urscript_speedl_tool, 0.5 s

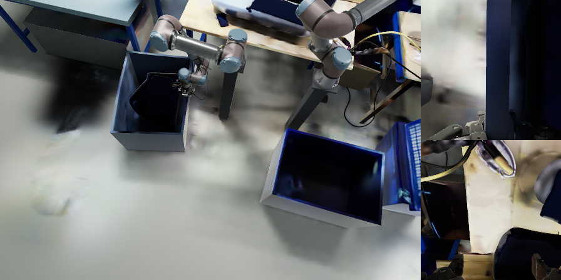R 940 903 1347, 11 88 45, -97 -1 26, 87. L -126 1687 1120, 4 100 9, -100 3 7, 33. Camera 2044, 3 92 40, 100 -3 0

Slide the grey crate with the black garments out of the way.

speedl(in_tool([0.000, 0.000, 0.000, 0.00, 0.00, 0.00]), a=5) # right
rq_move(0) # right
speedl(in_tool([0.001, 0.015, -0.011, 0.00, -0.01, 0.00]), a=5) # left
rq_move(201) # left
